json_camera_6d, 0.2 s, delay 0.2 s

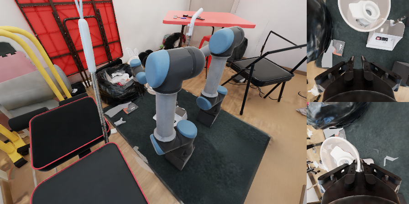R 76 -173 1207, -31 83 47, 77 -8 64, 8. L -101 -71 1049, 7 68 73, 85 34 -40, 24. Camera 943, 1 -74 -67
{"right": {"position": [0.076, -0.173, 1.207], "rotation": [-0.567, -0.556, 0.608, 0.765, -0.082, 0.639], "gripper": 0.008}, "left": {"position": [-0.101, -0.071, 1.049], "rotation": [0.518, -0.653, 0.553, 0.853, 0.341, -0.396], "gripper": 0.024}}

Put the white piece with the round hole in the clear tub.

{"right": {"position": [0.158, -0.281, 1.182], "rotation": [-0.216, -0.654, 0.725, 0.908, 0.139, 0.396], "gripper": 0.000}, "left": {"position": [-0.108, -0.065, 1.040], "rotation": [0.518, -0.653, 0.552, 0.852, 0.341, -0.397], "gripper": 0.024}}
